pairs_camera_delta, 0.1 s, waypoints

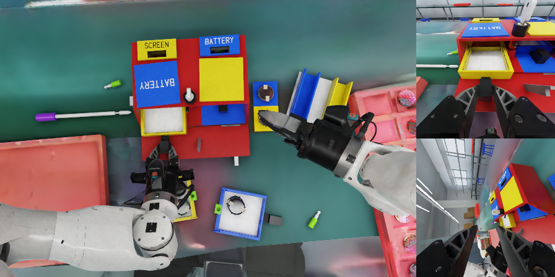R 108 -37 624, -82 -46 35, 28 22 94, 38. L -110 26 819, -1 -72 69, 100 -5 -4, 22. Camera 868, -5 -9 -99

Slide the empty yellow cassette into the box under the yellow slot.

R: position x=+0 y=-1 z=+1 rotation rx=-0.2 ry=+0.5 rz=+0.5 grip=+1 | L: position x=-3 y=-34 z=+2 rotation rx=+0.6 ry=+0.4 rz=+0.9 grip=-15
